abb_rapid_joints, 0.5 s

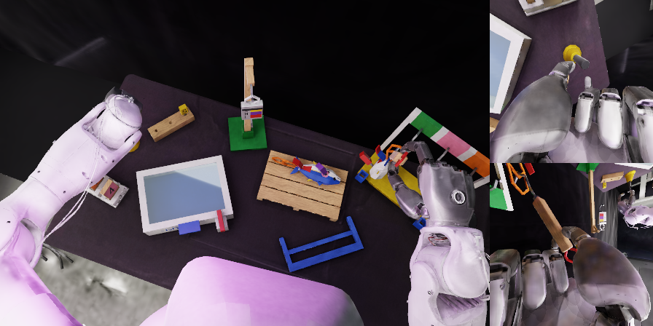R joints 26 -37 87 124 -124 29 -18, 497 -187 371, 63 44 -64, -78 33 -53, 16, tips -47 -81 193, -46 -107 194, -27 -77 97, -7 -80 91, 11 -88 81. L joints 66 -62 22 81 -124 44 -17, 500 471 127, -16 47 -87, 94 33 0, 35, tips -50 73 194, -49 116 194, -27 77 97, -6 80 92, 12 87 83. Camera 179 28 1032, 32 10 -94, 28 -96 0
T_ROB_R: MoveAbsJ [26.0,-37.0,87.4,124.4,-123.6,28.5,-18.4], vmax, fine, tool0;
T_ROB_R: g_MoveTo 16.4;
T_ROB_R: Set_thumb [-47.4,-81.3,193.1];
T_ROB_R: Set_index [-45.7,-107.4,194.4];
T_ROB_R: Set_middle [-27.1,-77.3,96.5];
T_ROB_R: Set_ring [-6.6,-80.0,91.1];
T_ROB_R: Set_little [11.0,-88.0,80.9];
T_ROB_L: MoveAbsJ [65.9,-62.0,21.8,80.6,-124.0,43.6,-17.1], vmax, fine, tool0;
T_ROB_L: g_MoveTo 35.1;
T_ROB_L: Set_thumb [-50.5,72.6,194.5];
T_ROB_L: Set_index [-48.7,115.8,194.5];
T_ROB_L: Set_middle [-27.2,77.1,97.1];
T_ROB_L: Set_ring [-6.4,80.2,92.2];
T_ROB_L: Set_little [12.0,87.3,83.1];

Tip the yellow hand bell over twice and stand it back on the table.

T_ROB_R: MoveAbsJ [25.1,-37.0,87.5,123.7,-124.4,27.3,-18.2], vmax, fine, tool0;
T_ROB_R: g_MoveTo 0.0;
T_ROB_R: Set_thumb [-47.6,-80.4,193.5];
T_ROB_R: Set_index [-45.4,-106.7,194.1];
T_ROB_L: g_MoveTo 37.0;
T_ROB_L: Set_thumb [-50.4,72.9,194.4];
T_ROB_L: Set_index [-48.5,115.4,194.3];
